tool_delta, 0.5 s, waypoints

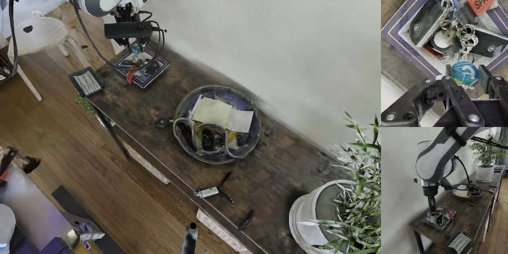R -193 660 649, 0 100 3, -99 0 -10, 37. Camera 728, 0 89 45, 100 -1 0

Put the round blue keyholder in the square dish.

R493499521500504503463
